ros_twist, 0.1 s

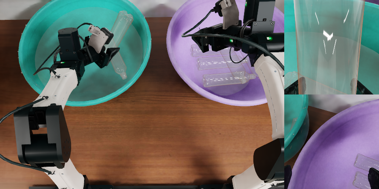R 471 -158 283, 61 47 -64, 45 -87 -20, 91. L 506 153 168, 64 -62 -46, -71 -70 -6, 50. Camera 19 34 900, 37 1 -93, -1 -100 -2

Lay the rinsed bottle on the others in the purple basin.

right_twist: {linear: {x: -0.005, y: 0.104, z: 0.020}, angular: {x: 0.50, y: -0.28, z: 0.25}}
right_gripper: {position: 0.091}
left_twist: {linear: {x: -0.008, y: -0.053, z: -0.078}, angular: {x: -0.16, y: -0.20, z: -0.13}}
left_gripper: {position: 0.008}
